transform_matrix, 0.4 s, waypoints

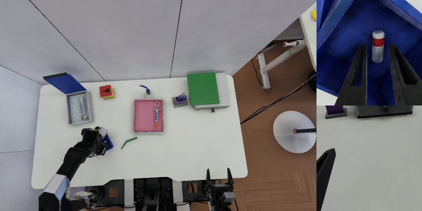R 120 -335 110, 100 -3 -3, -3 -100 -7, 97. L 279 260 32, 15 -8 -99, -49 -87 0, 24. Camera 286 -58 960, 20 0 -98, -5 -100 -1
right matrix: 0.027 -0.033 0.999 0.120 -0.071 -0.997 -0.031 -0.335 0.997 -0.071 -0.029 0.110; gripper: 0.097
left matrix: 0.858 -0.492 0.150 0.279 -0.484 -0.871 -0.084 0.260 0.172 0.000 -0.985 0.032; gripper: 0.024

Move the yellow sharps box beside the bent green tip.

left matrix: 0.870 -0.446 0.208 0.303 -0.439 -0.895 -0.084 0.259 0.224 -0.018 -0.974 0.080; gripper: 0.036
